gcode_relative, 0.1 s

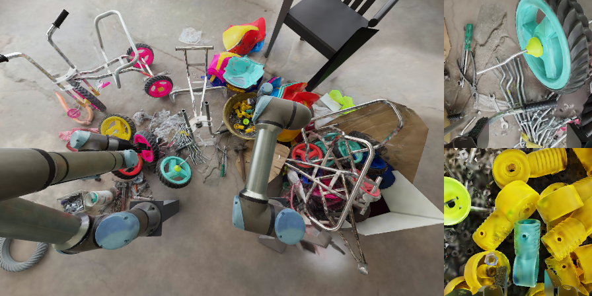R 756 -345 96, 5 8 -100, 98 17 6, 35. L 355 370 403, 6 -43 -90, -11 90 -43, 70. Camera 147 -62 1290, 23 -1 -97, -2 -100 1

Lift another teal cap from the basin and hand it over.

T1 G91 G1 X0.4 Y0.3 Z-1.0 A0.0 B0.0 C0.0 S35.7
T2 G91 G1 X0.0 Y0.0 Z0.0 A0.0 B0.0 C0.0 S70.0
